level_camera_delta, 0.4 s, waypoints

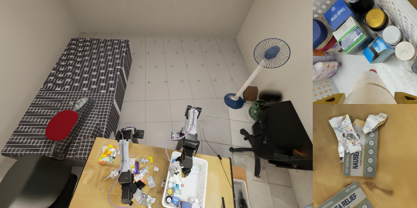R -117 1163 15, 36 87 -35, -59 -8 -80, 92. L 150 1008 131, -19 79 -58, -62 37 70, 36. Camera 1269, 0 84 54, 100 0 0

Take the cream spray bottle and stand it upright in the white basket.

R510539505515501503501 L541534461508459514494
